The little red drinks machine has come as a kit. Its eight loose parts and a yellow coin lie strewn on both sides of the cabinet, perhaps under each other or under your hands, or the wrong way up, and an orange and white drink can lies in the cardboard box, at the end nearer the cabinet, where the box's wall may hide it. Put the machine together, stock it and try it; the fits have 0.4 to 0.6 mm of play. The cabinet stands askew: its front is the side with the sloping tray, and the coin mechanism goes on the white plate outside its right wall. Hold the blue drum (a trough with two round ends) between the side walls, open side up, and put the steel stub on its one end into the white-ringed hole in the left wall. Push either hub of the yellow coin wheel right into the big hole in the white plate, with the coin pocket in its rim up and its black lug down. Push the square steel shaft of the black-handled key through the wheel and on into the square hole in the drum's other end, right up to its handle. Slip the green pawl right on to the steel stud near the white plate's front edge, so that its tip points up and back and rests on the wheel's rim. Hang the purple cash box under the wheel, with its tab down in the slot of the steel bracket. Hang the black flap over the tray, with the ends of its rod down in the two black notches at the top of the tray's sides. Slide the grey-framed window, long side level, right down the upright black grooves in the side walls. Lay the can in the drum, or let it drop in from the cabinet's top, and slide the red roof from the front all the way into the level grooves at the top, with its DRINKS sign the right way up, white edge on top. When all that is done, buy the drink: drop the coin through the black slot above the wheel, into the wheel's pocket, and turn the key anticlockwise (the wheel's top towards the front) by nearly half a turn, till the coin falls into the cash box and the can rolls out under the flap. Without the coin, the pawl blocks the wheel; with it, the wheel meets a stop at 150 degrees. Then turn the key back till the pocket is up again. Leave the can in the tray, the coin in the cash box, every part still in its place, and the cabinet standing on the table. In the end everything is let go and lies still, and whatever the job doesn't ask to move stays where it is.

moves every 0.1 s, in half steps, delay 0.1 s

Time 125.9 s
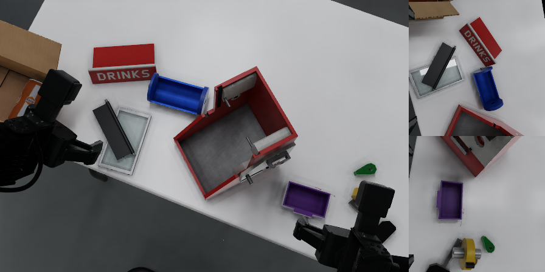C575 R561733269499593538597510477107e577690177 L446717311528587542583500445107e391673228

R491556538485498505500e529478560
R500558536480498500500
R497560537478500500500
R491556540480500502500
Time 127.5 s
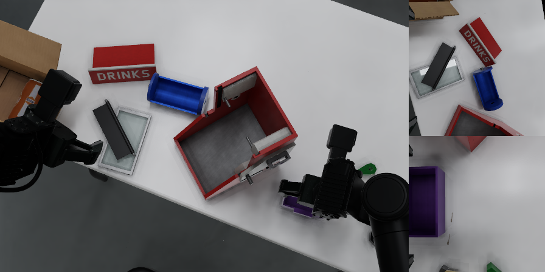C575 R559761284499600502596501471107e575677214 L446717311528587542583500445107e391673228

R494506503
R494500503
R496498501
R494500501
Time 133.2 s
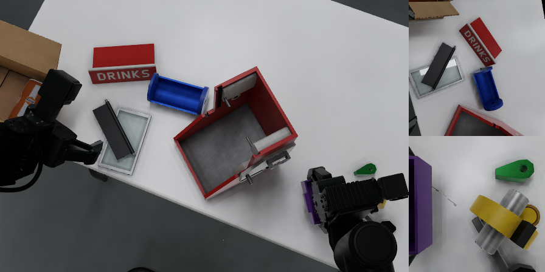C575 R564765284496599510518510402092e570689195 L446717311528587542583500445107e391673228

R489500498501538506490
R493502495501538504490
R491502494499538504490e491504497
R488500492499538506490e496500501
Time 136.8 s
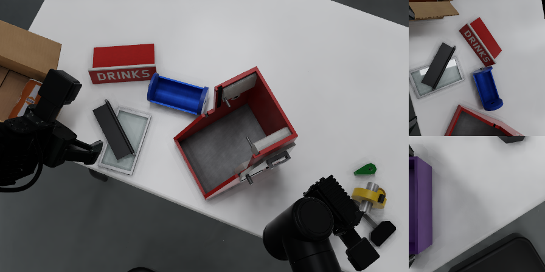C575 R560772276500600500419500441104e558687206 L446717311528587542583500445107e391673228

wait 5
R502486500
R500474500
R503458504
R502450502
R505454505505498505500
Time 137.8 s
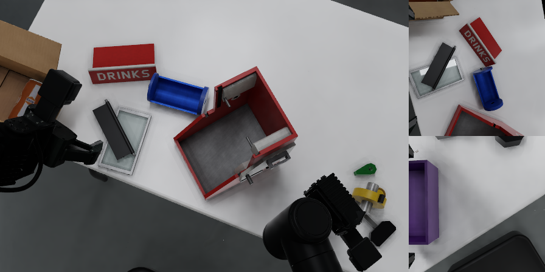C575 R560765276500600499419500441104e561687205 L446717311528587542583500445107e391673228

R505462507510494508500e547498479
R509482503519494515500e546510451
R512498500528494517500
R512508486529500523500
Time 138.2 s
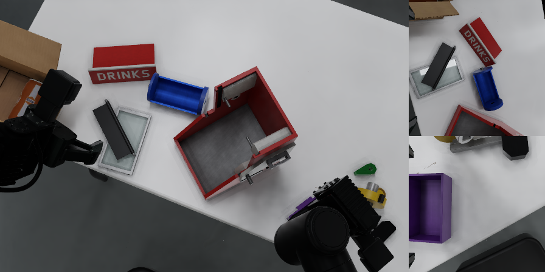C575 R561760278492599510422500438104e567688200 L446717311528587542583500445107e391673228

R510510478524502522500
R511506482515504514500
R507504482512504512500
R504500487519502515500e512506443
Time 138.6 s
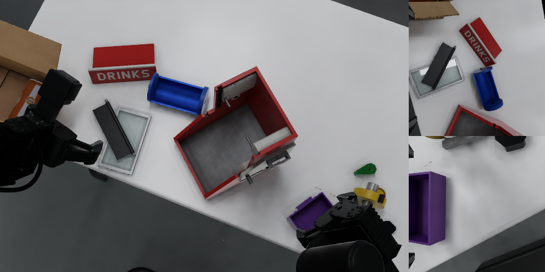C575 R562761276479594526421499438104e569692184 L446717311528587542583500445107e391673228

R511504482519504513500e511504439
R511504482516506511500
R504504487517506513500
R504506489509504506500
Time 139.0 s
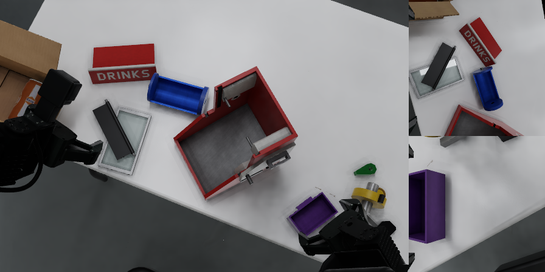C575 R562761274471587539420500441104e569693176 L446717311528587542583500445107e391673228

R506504491
hold
R504498499
R504498499
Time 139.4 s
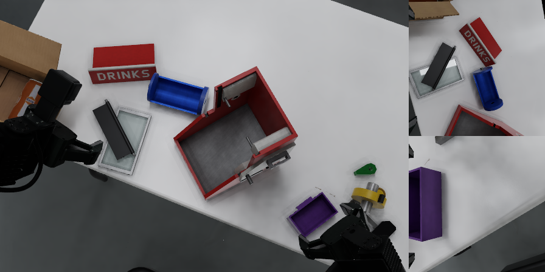C575 R563762273471587540419500441104e569693173 L446717311528587542583500445107e391673228

hold
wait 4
R495518507
R488538514500498502500
R485540517
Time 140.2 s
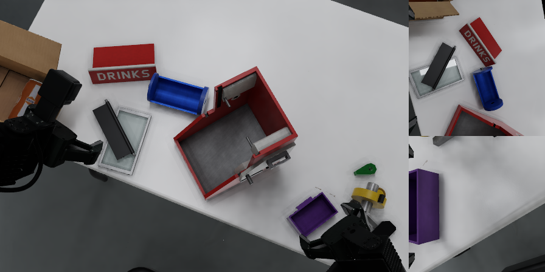C575 R563764273471587540419500441104e568693173 L446717311528587542583500445107e391673228

R487532517
R488520514
R492512510
R495506507500500500493e512496510
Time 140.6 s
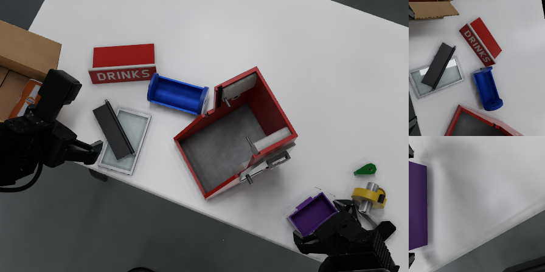C575 R561770276470587540420499441104e567694177 L446717311528587542583500445107e391673228

R497502505500500500493e513496506
R502500502500500498494
hold
hold
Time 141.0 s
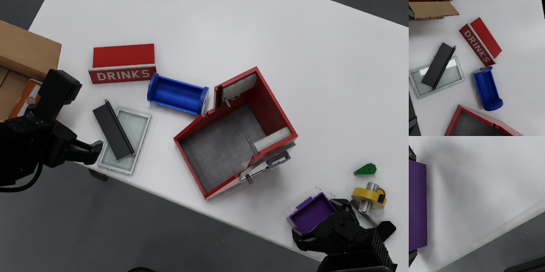C575 R561770276470587540419499441098e568693178 L446717311528587542583500445107e391673228

hold
hold
R498500502500500500484
R498498502500500500484
R500500500500500500488
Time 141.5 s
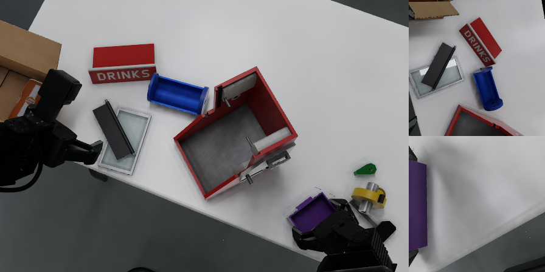C575 R560770276470587540419500441092e568693178 L446717311528587542583500445107e391673228

R500500500500500500491
R500500500500500500491
R498500500500500500491
R498488500
R500478500
R500460500
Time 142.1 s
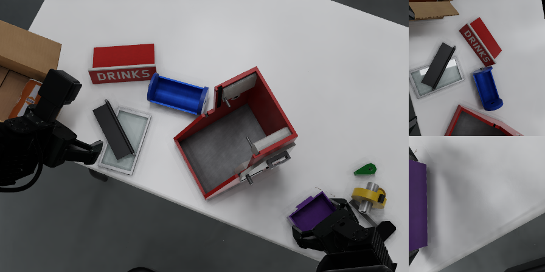C575 R560768277470586540419500441092e568693177 L446717311528587542583500445107e391673228

R501450496
R500466498
R502490498
R501502496
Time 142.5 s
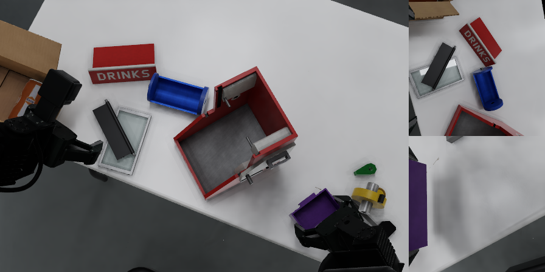C575 R560761277470586541419500441092e569693177 L446717311528587542583500445107e391673228

R501502496
R501502496
R501502496
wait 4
R476492502500504500490
R452484505502510500490
R424482509502510502490
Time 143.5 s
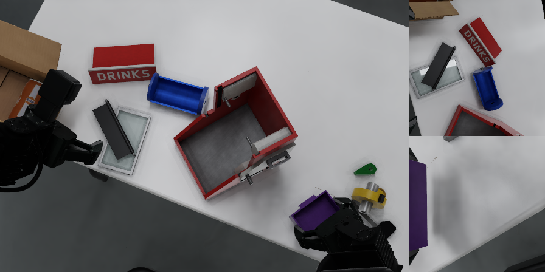C575 R557760277472587541417500444092e567694176 L446717311528587542583500445107e391673228

R420486508501510504490
R426486509503508504490
R433488510502508502490e470504514
R437490511500508500490e475502519
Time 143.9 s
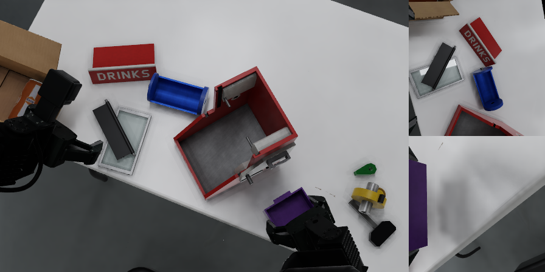C575 R543758277474586543413499450092e558696178 L446717311528587542583500445107e391673228

R446488516500506498490
R466490514
R479496520
R488500524
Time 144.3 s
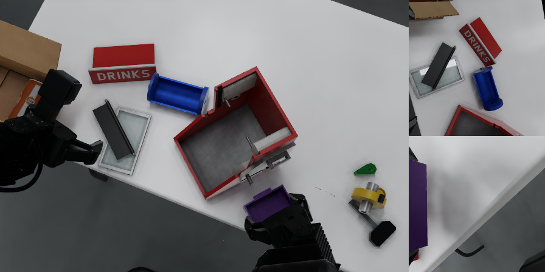C575 R536757280476587543412499452092e555696181 L446717311528587542583500445107e391673228

R487498527e507494529
R490498522e513494526
R500498520
R499500516
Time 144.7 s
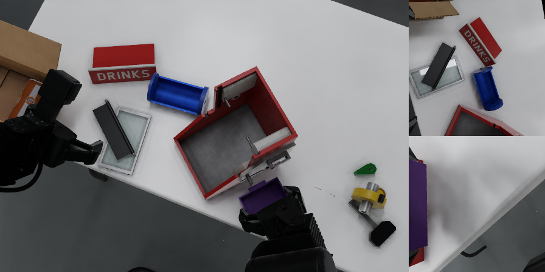C575 R533757283476587544412500452092e555695185 L446717311528587542583500445107e391673228

R493500518
R491498518
R493498516
R496498511
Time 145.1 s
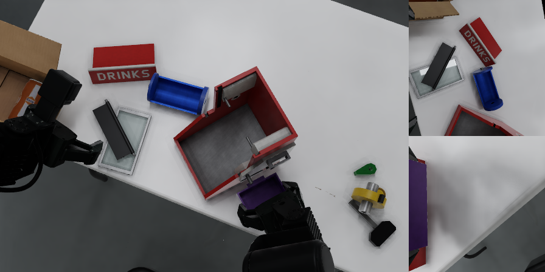C575 R532758286476587543412500452092e554695187 L446717311528587542583500445107e391673228

R497498507
R499498506
R499498504
hold
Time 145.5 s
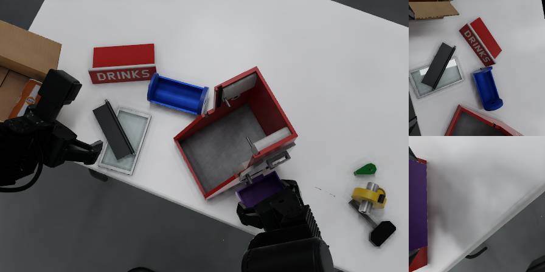C575 R532757286476587544412500452092e554695188 L446717311528587542583500445107e391673228

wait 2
R495498507500502502490
R492498512
R490500514
R492500514498500502490
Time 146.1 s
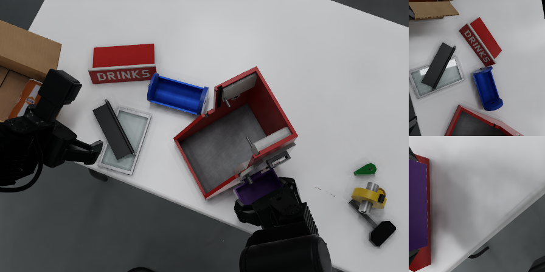C575 R530757288476586544412499453092e553694189 L446717311528587542583500445107e391673228

R496502509495500507490
R499502504494500511490
R500502502492500514490
R500502502493500516490
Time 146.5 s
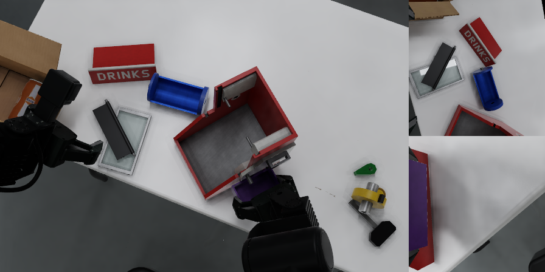C575 R529758289471587541412492453092e553694192 L446717311528587542583500445107e391673228

R503500504496502509490
R507498505
R507498507
R510498508
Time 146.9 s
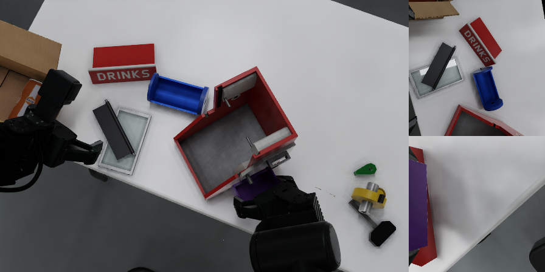C575 R529758288466586538413486454092e554693193 L446717311528587542583500445107e391673228

R510498508
R509498506
R507498507505500493490
R507500507508500488490
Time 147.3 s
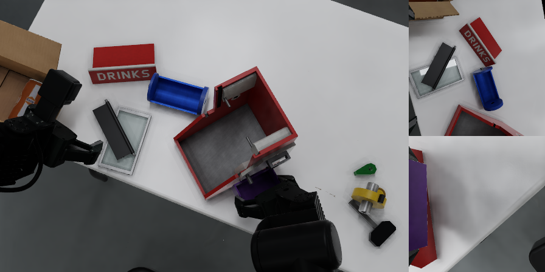C575 R530759289467586538412487454092e553693193 L446717311528587542583500445107e391673228

R505502505510500486490
R505502505510500486490
R503502504508500488490
R500502502505500493490
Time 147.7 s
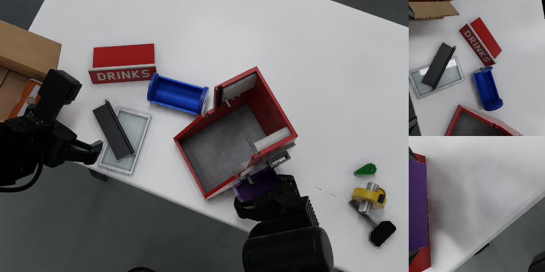C575 R531759289474587542412496453092e553694192 L446717311528587542583500445107e391673228

hold
hold
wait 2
R500504500
R500508500500500498490
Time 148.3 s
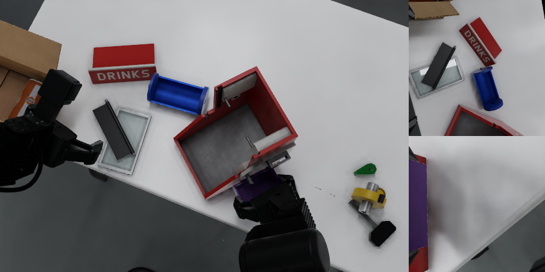C575 R531760289476587544412499453092e552694191 L446717311528587542583500445107e391673228

R500508500500500498514
R500504500500500500514
R500502500498500500511
R502502498
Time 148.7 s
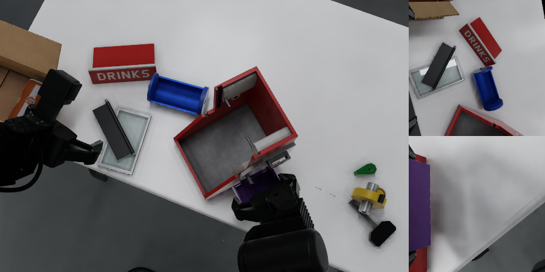C575 R531760290477587544412500453104e552694191 L446717311528587542583500445107e391673228

R501502496
R499504496
R499504496
R501502496
hold
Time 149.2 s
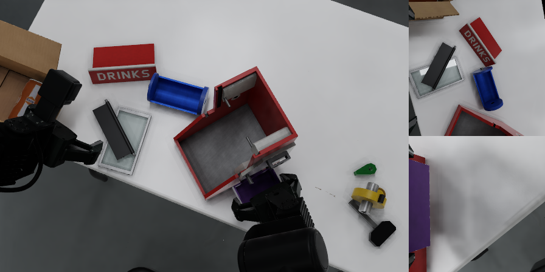C575 R531761290477587543412499453104e552694191 L446717311528587542583500445107e392673228

hold
hold
R503488493 L509508504501492494500
R506476489 L516518511504486487500
R511460482 L529528513502478479500e515518473
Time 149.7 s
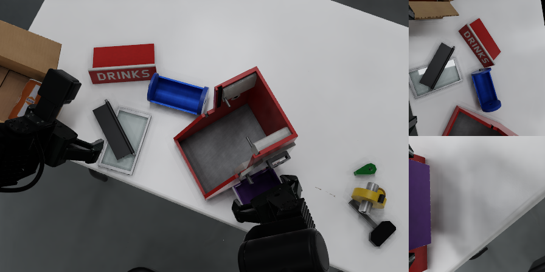C575 R531758288476587543412499453104e553694190 L447718312529585545586498449107e393675226

R516450475 L532534510500472476500e521522470
R517460479508492490500 L530538511498470476489
R516476487513484481500 L534538510497468474490
R514492487512480474500 L537534514498466476479
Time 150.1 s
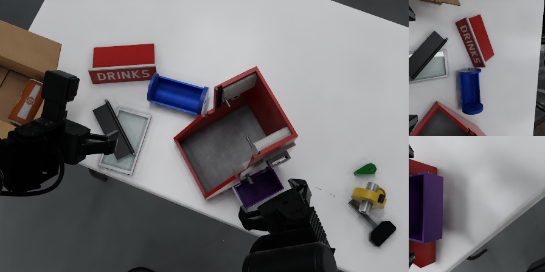C575 R534751284479587546414506449104e558694186 L453725315533579552593483468099e400681221

R517496491513478471500 L537532514496466476484
R519498495513476469500e551490491 L537530514494468477477
R525500493510476468500e552488497 L537528514494468477484
R528500495510476466491 L537528516494466477477
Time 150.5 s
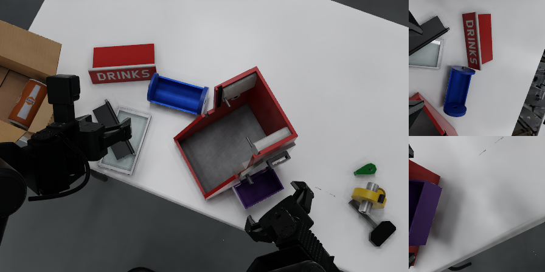C575 R538751282489586549425525439104e565693184 L458730318531577556595470488077e411688216

R527502493508476466491 L537528514492466477484e551520489
R527504493506478466485 L539526513490466479477e540514495
R528502495506478466490 L537528512489468482484
R529506493506478464486 L539528511488468480477
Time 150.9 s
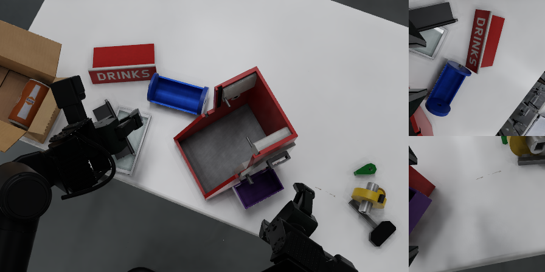C575 R543751281501585553444545430092e574691184 L464735321528576559589457513052e422692214

R533508492504478465490 L539526511488468480484e545512500
R531508492502478465485 L539524513488466480481e533508504
R533506492502480463490 L535526512487468482488
R531508492500480464488e514492508 L536524510487468482493
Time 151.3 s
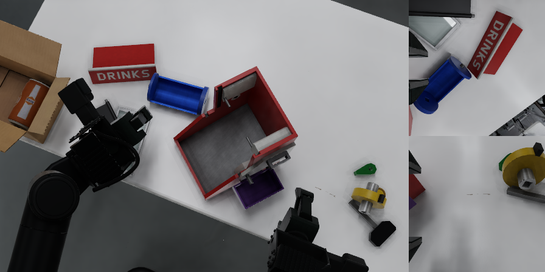C575 R549753279514581557468558425076e579688186 L470741324523577559577448538028e431695214

R531508492500480465492e511494504 L537520512486468480500
R531512490500480465487 L537522514484468480500e533504516
R533510490498480464490 L535522514485468482500e519502525
R533506492498480464486 L533522512485470486500
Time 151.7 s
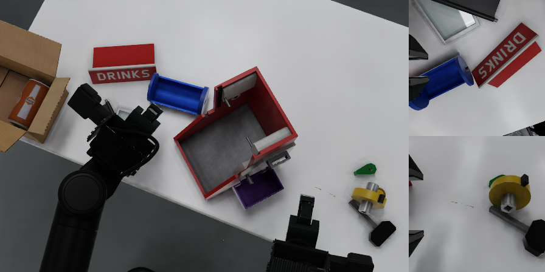C575 R555754277525577559494562422062e582686188 L476746326519580556558444560024e441696216

R533504494500480464490 L531520513485470484500
R533506494498480464488e507496503 L531520513483470485500e518500533
R531508492497482462492e504498499 L526522512483470487500
R532510488496482464487 L521516513486476490500
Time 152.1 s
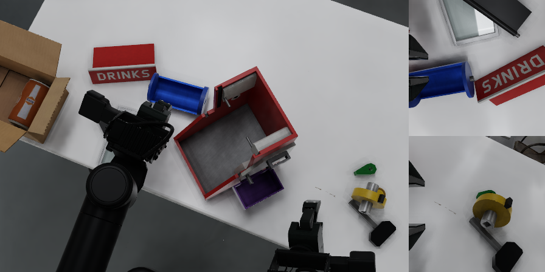C575 R562755276537568563524559423046e585683191 L481751329514586550534449579024e446696222

R527510491496480464490 L518514511488478490500
R532504496496482464487 L514506508493488495500
R531506494495482462491 L509500503
R528504497496480464495 L504498501e468498514
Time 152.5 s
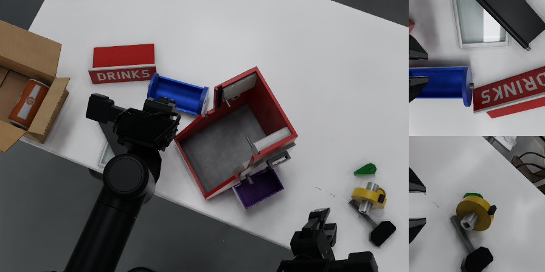C575 R568756273545560566547547426031e586682192 L483753330513588546524452584024e447696226

R526504497496480464500 Le458498518
R528504497496482464500e506498497
R530504497493482463500e505498495
R531508492494484465500 Le468496514
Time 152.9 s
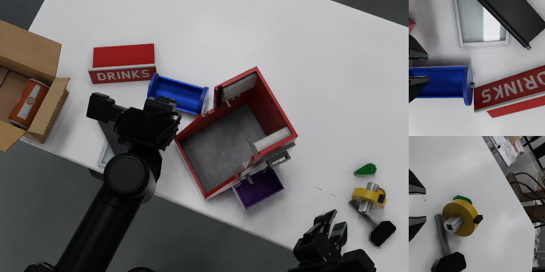C575 R572757273549550571567530432030e587681193 L483753330513588546524452584024e443695228

R530506495494482465500 Le459494520
R528504497493482463500
R528502499493482463500
R527502501494482465500 Le467494518
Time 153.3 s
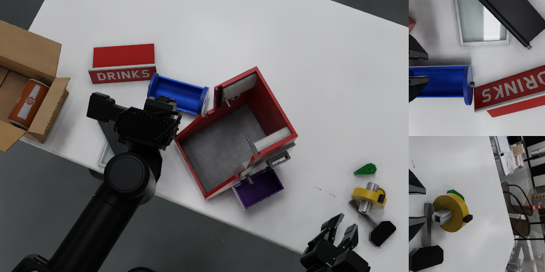C575 R577758271551542575579511440030e588680193 L483753331513588546524452584024e440695230

R525502502494482465500 Le460492524
R525502504494482465500
R521502504494484467500
R513500506496490478500e503500493 L501502496
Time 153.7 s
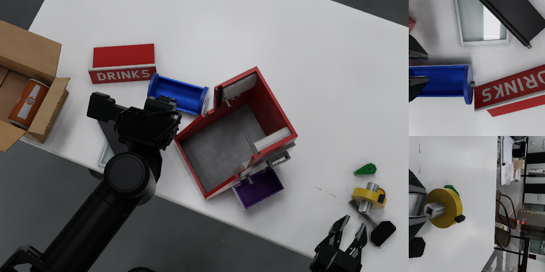C575 R582759271551532580586484451030e589679195 L483752331513588546524452584024e436694233

R509500506496488480500e503502491 L501502496e473492517
R515502503495488474500 Le471492519
R514504501496490476500 L496500503
R512500508496490480500
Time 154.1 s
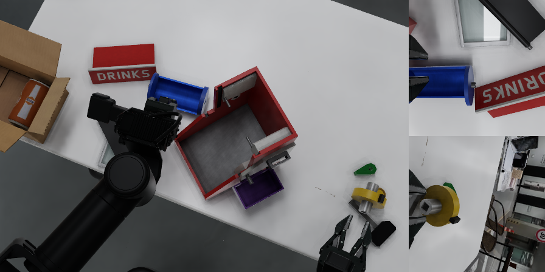C575 R584759272549527583586470459030e590679194 L483752330513588546524452584024e433693235

R506500509496488480500
R505498507498494486500
R501498506 Le485496509
R499498504e501504492 Le487496508
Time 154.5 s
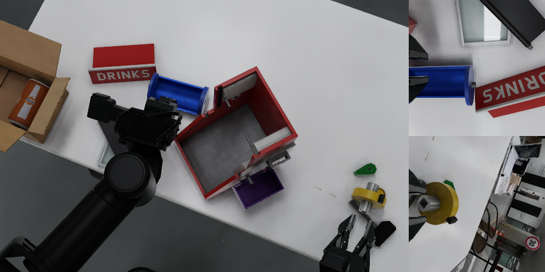C575 R586759272548524584585461463030e590678195 L484753330514588546524452585024e433693235

R496500503e501504492
hold
hold
R499498504
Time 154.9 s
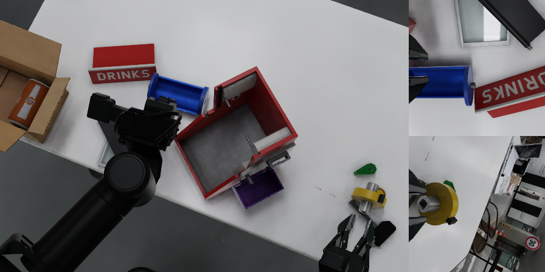C575 R585760272548524584585461464030e590678195 L483753330513588546524452584024e432693236

R499498504
hold
hold
hold
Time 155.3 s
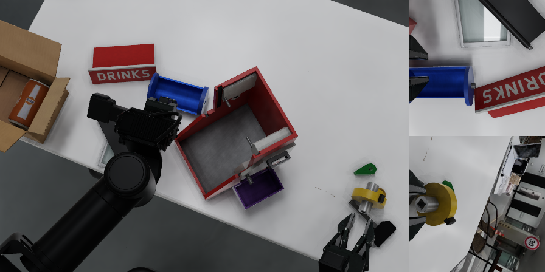C575 R585759273548524585585461463030e590678195 L483753330513588546524452584024e432693236

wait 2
L502518510
L504538520502500500500
L508552523
L510554523
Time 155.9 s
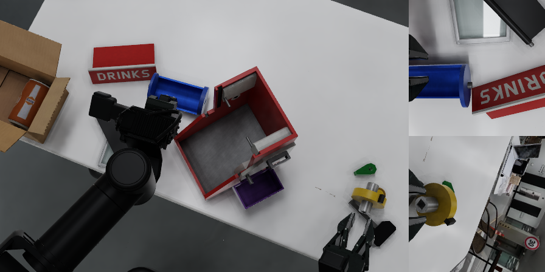C575 R585759273547524585585461464030e590678195 L484759334513587547524451584024e434692239

L510544521
L507536519
L508524511e505492526
L507514505e498492521
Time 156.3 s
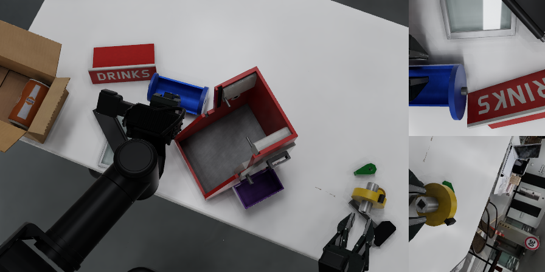C575 R585759273547524585585461464030e590678195 L485766337514587547523451584024e438691243

L499504504502502502486
L498502502500500502486
L498504498498500500490
L500504498
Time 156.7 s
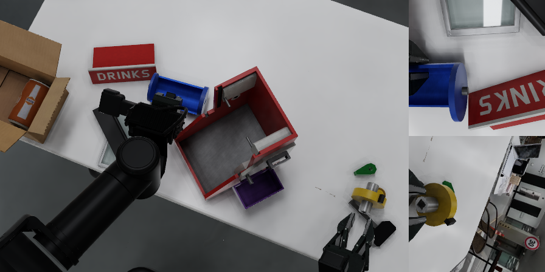C575 R585759273547524585585461464030e590678195 L485766338514587547524451584012e438691245

hold
hold
hold
L500500498500500500489
L500500498500500500489
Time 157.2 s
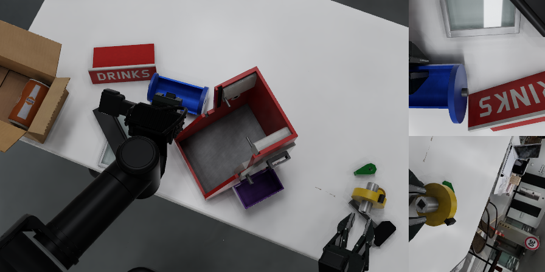C575 R585759273547524585585461464030e590678195 L485767338514587547524451584005e438691245

L500500498500500500495
L500500500500500500495
L500500500500500500495
L500488500
L500478500
L499458504
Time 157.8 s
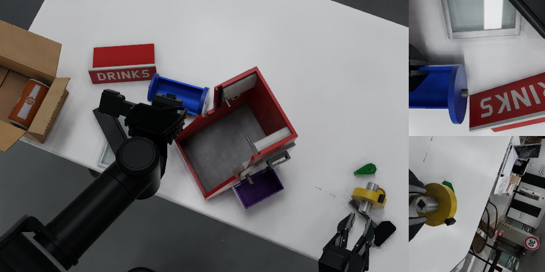C575 R585759273547524585585461464030e590678195 L486766337514588546524452584006e437691245

L499446504
L499462504
L498486502
hold
